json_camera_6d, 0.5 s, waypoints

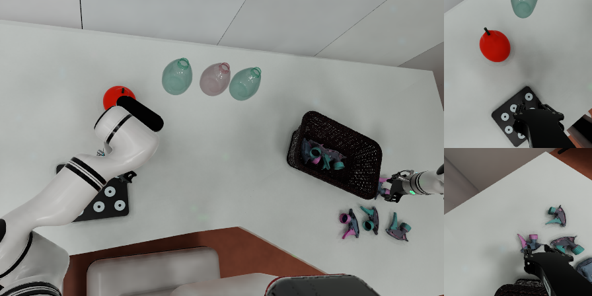R 525 128 1029, 3 19 98, -38 91 -17, 44. L -255 60 786, -33 26 91, 82 55 15, 34. Camera 861, 34 -26 -91
{"right": {"position": [0.525, 0.128, 1.029], "rotation": [0.923, 0.371, -0.103, -0.384, 0.908, -0.165], "gripper": 0.044}, "left": {"position": [-0.255, 0.060, 0.786], "rotation": [0.460, -0.796, 0.394, 0.823, 0.549, 0.147], "gripper": 0.034}}

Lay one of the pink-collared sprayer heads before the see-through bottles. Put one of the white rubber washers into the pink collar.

{"right": {"position": [0.541, 0.146, 1.068], "rotation": [0.920, 0.371, -0.124, -0.388, 0.906, -0.169], "gripper": 0.044}, "left": {"position": [-0.260, 0.061, 0.815], "rotation": [0.463, -0.794, 0.395, 0.821, 0.551, 0.147], "gripper": 0.033}}
